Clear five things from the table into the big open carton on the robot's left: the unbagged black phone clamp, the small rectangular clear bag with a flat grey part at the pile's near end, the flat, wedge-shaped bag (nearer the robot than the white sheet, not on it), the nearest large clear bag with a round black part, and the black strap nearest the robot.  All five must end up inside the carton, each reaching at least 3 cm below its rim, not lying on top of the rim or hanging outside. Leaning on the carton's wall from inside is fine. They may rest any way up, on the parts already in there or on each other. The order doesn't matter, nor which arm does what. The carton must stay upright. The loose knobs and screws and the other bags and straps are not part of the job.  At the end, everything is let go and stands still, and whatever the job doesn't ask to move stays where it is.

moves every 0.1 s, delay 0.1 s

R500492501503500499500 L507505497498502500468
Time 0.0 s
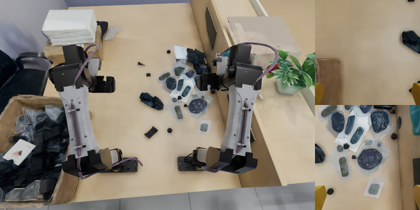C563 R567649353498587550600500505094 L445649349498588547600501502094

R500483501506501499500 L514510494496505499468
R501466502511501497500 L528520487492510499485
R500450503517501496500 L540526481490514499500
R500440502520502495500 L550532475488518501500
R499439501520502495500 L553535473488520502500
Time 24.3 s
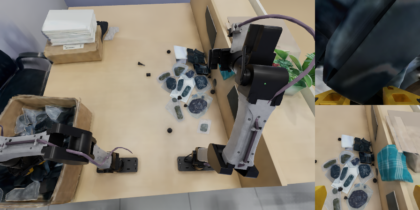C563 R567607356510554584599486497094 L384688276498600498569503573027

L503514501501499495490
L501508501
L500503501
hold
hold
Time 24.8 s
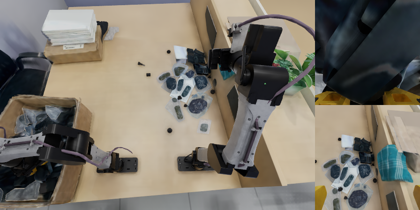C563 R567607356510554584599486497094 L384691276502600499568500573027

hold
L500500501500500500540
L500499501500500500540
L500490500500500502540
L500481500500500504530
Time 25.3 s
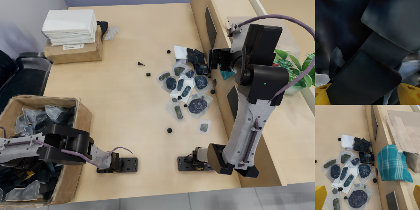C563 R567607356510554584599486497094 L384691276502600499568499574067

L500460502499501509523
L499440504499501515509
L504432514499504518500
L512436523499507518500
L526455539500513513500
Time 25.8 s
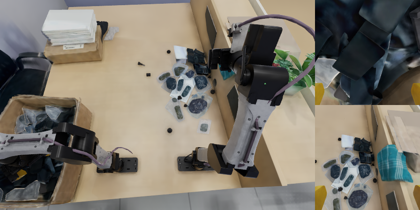C563 R567607356510554584599486497094 L387678278494600499569505572093

L535469549501517510500
L545481557502522507500
L552491559502525503500
L555495558502529501500
L555496557502530501500
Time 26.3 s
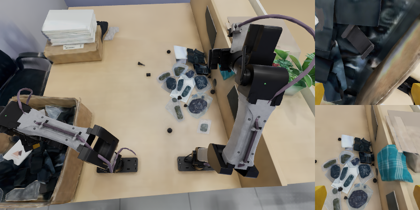C563 R567607356510554584599486497094 L403669301485599505588511547093

L558498554502532501500
L560499551502532501500
L563501545502533500500
L564501542503532500500
L566502538503531500500
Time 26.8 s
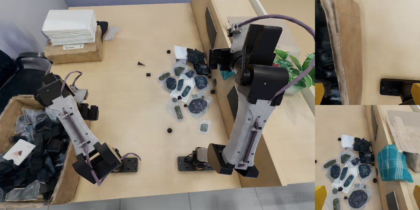C563 R567607356510554584599486497094 L431670327492599513599509492093

L568503536504530500500
L569505532503528499500
L570507530502527499500
L571509527500524499500
L571509525500522499500
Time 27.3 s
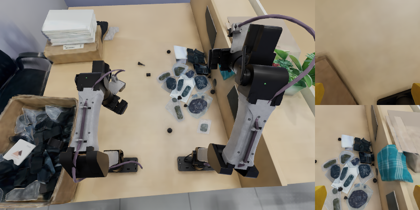C563 R567607356510554584599486497094 L462673342501598519585509448093

L571508523502519498500
L572504524504517498500
L575500524504515497500
L576499524504512497500
L576501524504510496500
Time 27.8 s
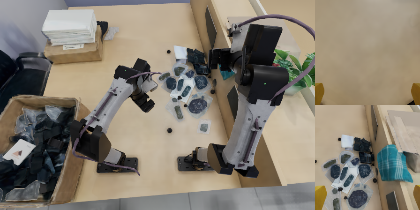C563 R567607356510554584599486497094 L490680350507598516569507428093

L576502523503508496500
L576504522503507496500
L577506521503506496500
L577509518503505496500
L578511517503504495500
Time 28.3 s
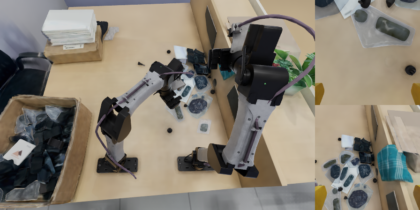C563 R567607356510554584599486497094 L525687359513598515557505418094

L576516515503503495500
L575519513502503495500
L565521508502503496500
L556521504502503497500
L541515501502502497500
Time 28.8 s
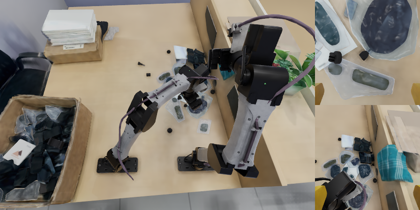C563 R567607356510554584599486497094 L553700362516598514553503415094

L532509501503502497500
L520500501503501497500
L513494502503500497500
L509491502503500497500
L509491502503501497500
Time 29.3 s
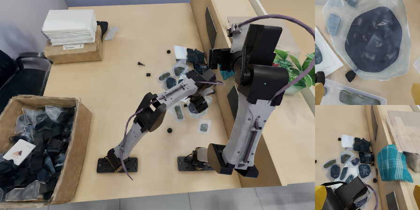C563 R567607356510554584599486497094 L558705362517598513552503415094

L508491502503501498500
L508491501503501498500
L507492501503501498500
L504496500
L501498501
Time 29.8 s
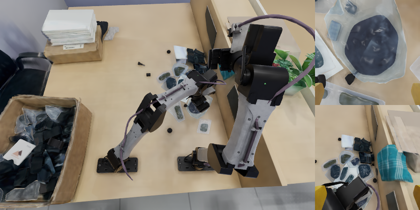C563 R567607356510554584599486497094 L561703362519597515551503414094

L500498502
L500498502
L499498501
L499498501
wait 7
L504506502
L508514503
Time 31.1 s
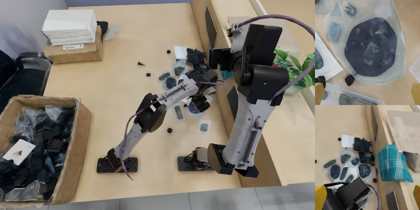C563 R567607356510554584599486497094 L561703362520597516551503414094

L512527504499501501500
L514539504498502502500
L513546502497502503500
L510544500497502504500
L509535500498501503500
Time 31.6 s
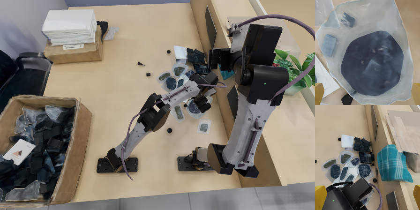C563 R567607356510554584599486497094 L565713365520597516551503414094

L508529500
L506523500
L504521499
L502518498
L502515497
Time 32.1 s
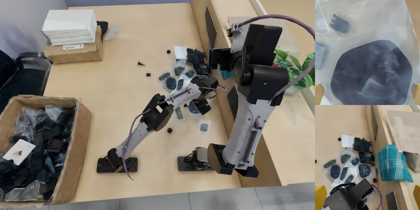C563 R567607356510554584599486497094 L567718366520597516551504414094

L502512497
L502512497
L502512497
L501512497
L500511497
L500507498
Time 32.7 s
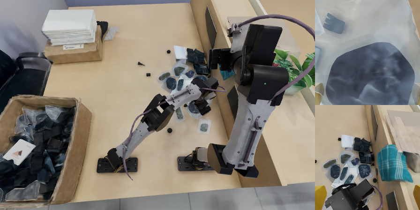C563 R567607356510554584599486497094 L568721365519597515550504414094

L500503499
hold
hold
L500500500500500500460
L500500500500500500460
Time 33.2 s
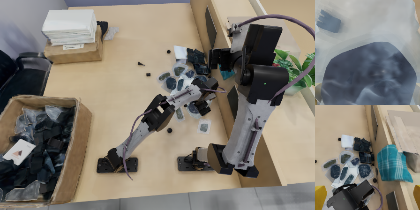C563 R567607356510554584599486497094 L568722365519597515550504414083

L500500500500500500460
L500500500500500500460
L500500500500500500460
L500500500500500500460
L500500500499500500460
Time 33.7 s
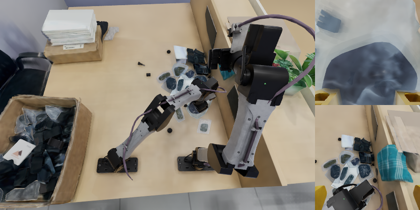C563 R567607356510554584599486497094 L568722365519597515550504414046

L501494500500500499490
L502487500501501498490
L502472499502501496490
L502457499504501495490
L496443498504500494490
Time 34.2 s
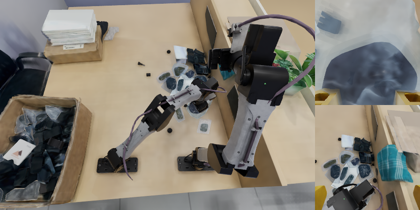C563 R567607356510554584599486497094 L568722365519597515550504414046

L493429498505499493490
L493428500505499492490
L492438502505499493490
L494457503504499495490
L496469502503499496490
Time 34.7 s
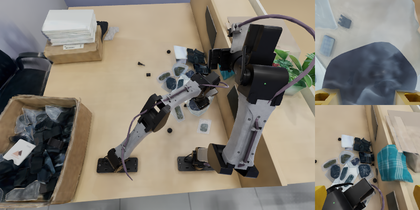C563 R567607356510554584599486497094 L566707363521596517550504414046

L497473502502500496490
L497473503503500496490
L497473503503500496490
L498473503503499496490
L498475503502499496490
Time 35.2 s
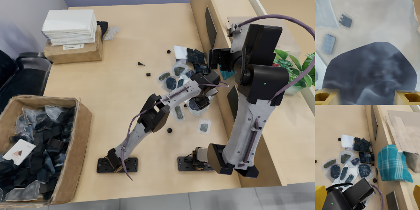C563 R567607356510554584599486497094 L565705363521596517550504414046

L498482503502499497490
L499491502
hold
L500504499
L500504499
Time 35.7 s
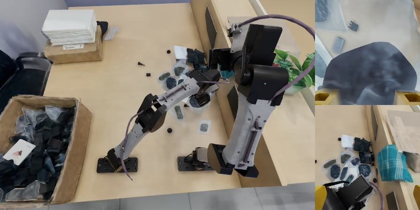C563 R567607356510554584599486497094 L565700364524595520551505414046

L500504499
L500504499
L500504499
L500504500
L500504499
L500504499
L500504500
L494497499
L487490498499499500490
L469478495499497501490
L452466493500495500490
L438458491501492499490
L431458489501491499490
L427467487501490499490
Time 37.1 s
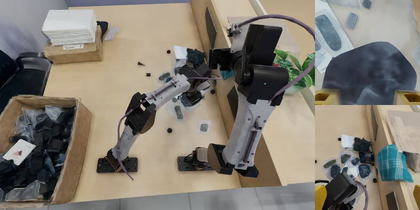C563 R567607356510554584599486497094 L549690362522596520557504418046

L425477486500489500490
L424483485499488501490
L424486484499487501490
L423489482499485501490
L423490481498484501490
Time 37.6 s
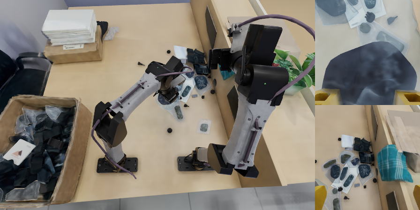C563 R567607356510554584599486497094 L514677357518595525572504431046

L423492481498482501490
L424494481498480501490
L425496479498478501490
L425497479498476501490
L425499478497473501490
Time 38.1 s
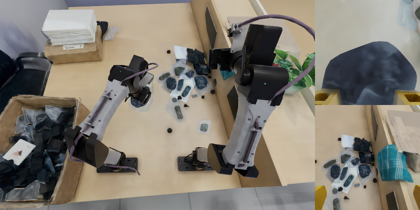C563 R567607356510554584599486497094 L480671350509595529590504457045

L426500478497472501490
L426502477497469500490
L427502476497468500490
L428503475496466500490
L429503475496466499490
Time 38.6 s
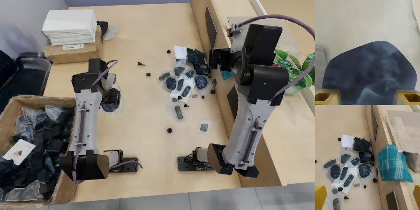C563 R567607356510554584599486497094 L450668343496595530600504500045

L429503475497466499490
L429501476498466499490
L428500477498468499490
L427500477498469499490
L428502476498472499490
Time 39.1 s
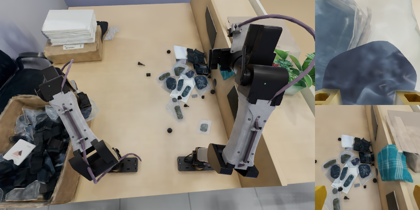C563 R567607356510554584599486497094 L418667332483596521586504551045

L428502476499474499490
L427502476499476499490
L425502477500478500490
L426503477500481500490
L426504477500483499490
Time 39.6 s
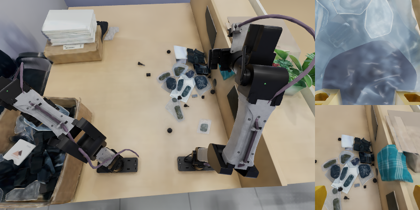C563 R567607356510554584599486497094 L384667320477597512558504582045

L434511479500486499490
L443521481499489498490
L459535486499493498490
L469545491500495499490
L486551494499498498490
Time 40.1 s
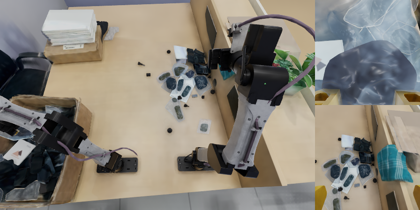C563 R567607356510554584599486497094 L360673313472596509543504590045

L499558495498499494490
L505549496498500494490
L505538496499500495490
L504525497499500496490
L504516497499500497490
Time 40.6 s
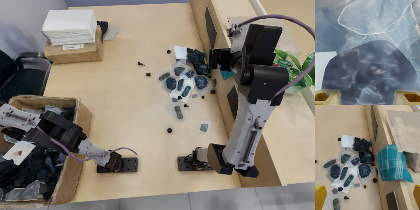C563 R567607356510554584599486497094 L359688313475596508543504590045

L504513498
L504513497
L504512497
L504511498
L503508498
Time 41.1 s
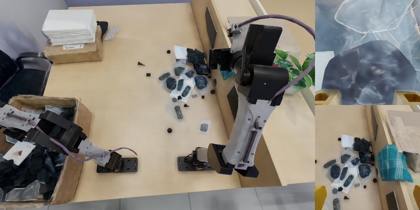C563 R567607356510554584599486497094 L360690313476597507543504590045

L502505498
L500503499
L500502499
hold
hold
L500501500500500500535
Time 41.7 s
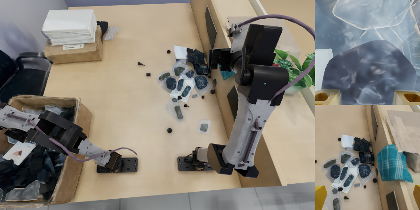C563 R567607356510554584599486497094 L360691312476597507542504591045

L500500501500500500535
L500490500500500500527
L500481500
L501460502
L498441505501500503500
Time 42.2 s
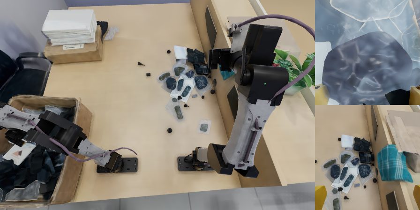C563 R567607356510554584599486497094 L363687311480598506542503590078

L508441510502500503500
L518450515503500503500
L540468523503501501500
L556473529504501502500
L572478531505502501500
